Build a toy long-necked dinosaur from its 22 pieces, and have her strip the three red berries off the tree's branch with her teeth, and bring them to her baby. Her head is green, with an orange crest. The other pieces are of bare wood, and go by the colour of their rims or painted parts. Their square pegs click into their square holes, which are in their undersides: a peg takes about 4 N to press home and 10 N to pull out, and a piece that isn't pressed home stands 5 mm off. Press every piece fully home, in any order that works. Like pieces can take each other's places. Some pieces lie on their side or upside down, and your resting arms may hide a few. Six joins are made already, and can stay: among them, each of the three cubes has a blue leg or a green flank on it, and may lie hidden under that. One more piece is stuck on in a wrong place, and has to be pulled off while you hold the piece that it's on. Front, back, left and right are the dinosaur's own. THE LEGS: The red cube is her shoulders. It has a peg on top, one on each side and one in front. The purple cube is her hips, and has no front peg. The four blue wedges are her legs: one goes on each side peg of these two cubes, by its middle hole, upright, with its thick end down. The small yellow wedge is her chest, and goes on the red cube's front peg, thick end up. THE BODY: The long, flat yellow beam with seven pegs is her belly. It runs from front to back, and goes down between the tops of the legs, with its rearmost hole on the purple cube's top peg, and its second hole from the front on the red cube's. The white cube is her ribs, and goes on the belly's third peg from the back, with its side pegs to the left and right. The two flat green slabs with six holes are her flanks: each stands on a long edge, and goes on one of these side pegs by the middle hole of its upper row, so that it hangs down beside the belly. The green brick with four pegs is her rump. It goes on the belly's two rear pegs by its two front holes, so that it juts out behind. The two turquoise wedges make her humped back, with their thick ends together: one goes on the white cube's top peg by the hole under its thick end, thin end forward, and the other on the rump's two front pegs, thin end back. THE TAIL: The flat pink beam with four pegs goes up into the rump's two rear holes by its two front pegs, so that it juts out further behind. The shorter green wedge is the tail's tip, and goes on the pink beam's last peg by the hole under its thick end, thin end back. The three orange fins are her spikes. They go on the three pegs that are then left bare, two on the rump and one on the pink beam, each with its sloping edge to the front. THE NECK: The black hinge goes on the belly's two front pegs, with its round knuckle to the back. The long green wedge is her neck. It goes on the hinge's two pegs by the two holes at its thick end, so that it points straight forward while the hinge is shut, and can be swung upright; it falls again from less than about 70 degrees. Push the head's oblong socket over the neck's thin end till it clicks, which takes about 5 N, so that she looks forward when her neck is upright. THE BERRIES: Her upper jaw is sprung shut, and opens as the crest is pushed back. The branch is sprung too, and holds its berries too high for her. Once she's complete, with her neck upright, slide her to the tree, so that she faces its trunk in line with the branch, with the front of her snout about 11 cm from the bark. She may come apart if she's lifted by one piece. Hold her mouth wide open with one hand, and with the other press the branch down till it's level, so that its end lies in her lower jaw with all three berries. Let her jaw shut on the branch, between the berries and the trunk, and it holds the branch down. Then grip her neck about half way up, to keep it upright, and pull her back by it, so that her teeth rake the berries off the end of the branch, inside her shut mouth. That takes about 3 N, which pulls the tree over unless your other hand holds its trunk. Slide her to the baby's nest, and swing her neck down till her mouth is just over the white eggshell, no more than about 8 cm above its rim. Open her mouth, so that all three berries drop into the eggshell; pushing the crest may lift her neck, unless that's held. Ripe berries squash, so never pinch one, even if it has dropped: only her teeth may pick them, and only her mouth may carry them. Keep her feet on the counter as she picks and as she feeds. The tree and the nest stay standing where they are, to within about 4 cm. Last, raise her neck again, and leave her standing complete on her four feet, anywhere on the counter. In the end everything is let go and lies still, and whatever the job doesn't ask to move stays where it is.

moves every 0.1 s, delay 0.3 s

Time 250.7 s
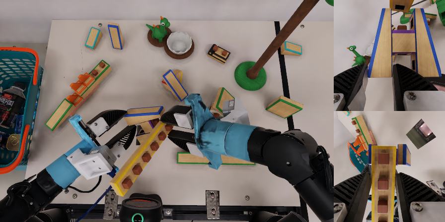C573 R500626280430564530535568436031 L478643289563529572545562436031

R497502500
R499502500
hold
R501502499
R501501498
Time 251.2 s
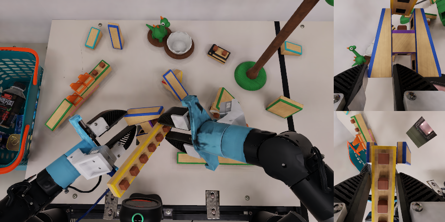C573 R499627279429564530535568436031 L478643289563529572545562436031

hold
R501500498
R501500498500498499490
R500499498500498498490
R500499498499497497490
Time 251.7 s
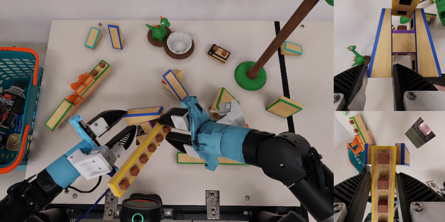C573 R499628279430564530535568435031 L478643288563529572545562436031

R500499498499496497490
R500499498499496497490
R500500497499496497490
R500500497499496497490
R500500497499496496490
R500500498499497496490
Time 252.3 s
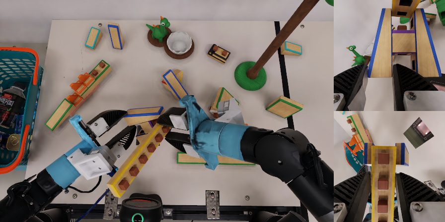C573 R499628279431567527538566436031 L478643288563529572545562436031

R500500498499497497490
R500499498499497497490
R500499497498496497490
R500499497498496496490
R500499497499496497490
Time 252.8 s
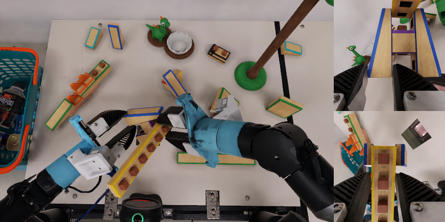C573 R498628279433570525542564436031 L478643288563529572545562436031

R499500497499497497490
R498501497
R497501497
R497501498
R498500498
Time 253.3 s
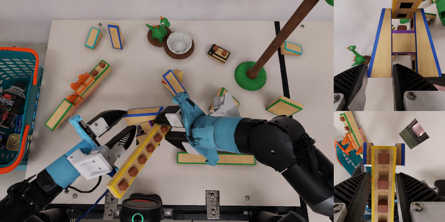C573 R498628279434572522546562436031 L478643288563529572545562436031

hold
hold
hold
hold
hold
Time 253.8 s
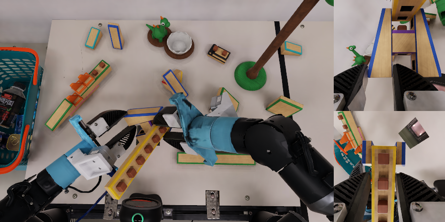C573 R497629279434572522547562437031 L478643288563529572545562436031

hold
hold
hold
hold
hold
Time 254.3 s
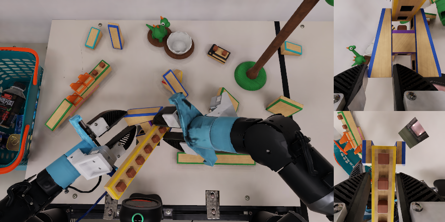C573 R497629279434572521547561437031 L478643288563529572545562436031

R499501500
R497502500
R496503499500500501490
R495504500
R494504500
R494505501
R494506501
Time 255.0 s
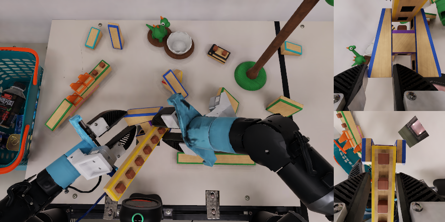C573 R496629278434572521548561437031 L478643288563529572545563436031

R495507501
R497506502
R499506503
R500505504
R500506504
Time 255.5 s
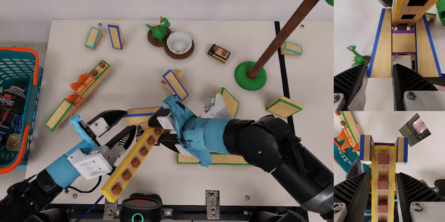C573 R494630278434572521548562438031 L478643288563529572545563436031

R500506504
R501506504
R501506505 L501499500
R502506506 L502498500
R502506506 L502498499
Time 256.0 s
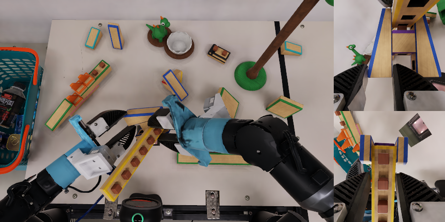C573 R494631279434572520548562438031 L477643289562530572545562436031

R502506505 L502498499
R501505504 L501499499
R501505503 L501499499
R501505503 L501498499
R501504503 L501498499
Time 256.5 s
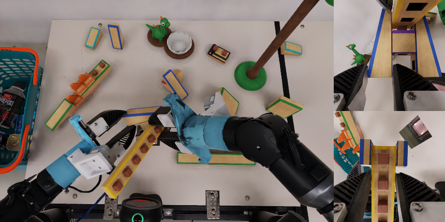C573 R494631280434572520548562438031 L477643289562530572545562436031

R501505503499500502490 L501499499
R502505503498498504490 L501499499
R502504503496496506490 L501499499
R502503500495494507490 L502499499
R502502499495494507490
R502502499495494507490
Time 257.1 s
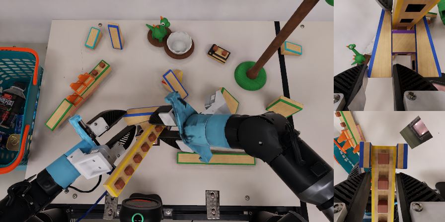C573 R495632280431570518547562437031 L477643289562530573545562436031

R497503497496496505490 L502496500
R493503496498497503490 L503493500502502499490
R493504496 L507484501505502497490
R493504494498498501490 L511474503507503494490
R492505492497498501490 L514467503510504492490
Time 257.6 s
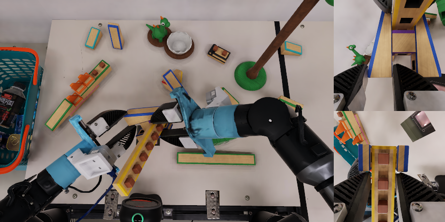C573 R495632281425566509547562437031 L478643289562530572545562436031

R492506489496497501490 L517460503511505490490
R492507488496497501490 L518456503512506489490
R492509486495496500490 L519453502513506489490
R493509486495496500490 L519454501513506489490
R493508485495496500490 L519454501512506489490
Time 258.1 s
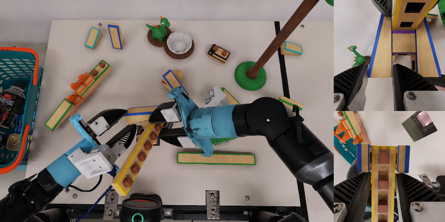C573 R494632281425565510546563437031 L478642289562529573545562436031

R493509485495496500490 L519454500512506489490
R493509485495496500490 L519455500512506489490
R493509485495496500490 L519455500512506489490
R493509485495495500490 L519454500512506489490
R494507488496496501490 L514465499509505492490
R495505490497497501490 L511474498507504494490
R496505492497498501490 L508480498505503496490
R497504493497498501490 L506484498504502497490
R497504494498499501490 L505488497503502498490
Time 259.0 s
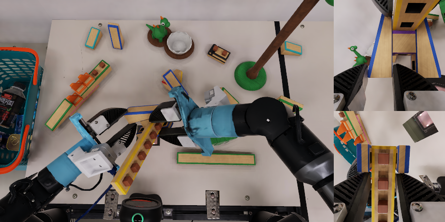C573 R494632281425565511546563438031 L478642290562528573546562437031

R498504495 L504491497502502498490
R498503496 L504492498502502498490
R499503496 L503494497501502499490
R501502497 L502497497501502500490
R502501497 L501499497500501501490
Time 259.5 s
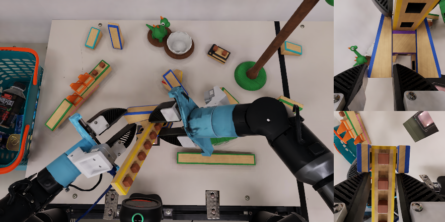C573 R494632281425565510546563437031 L478642290562528573546562437031

R503500498 L500501497
R503500499500500500490 L499503497500500502490
R502500499 L499502498
R502500499 L499502498
L499502498
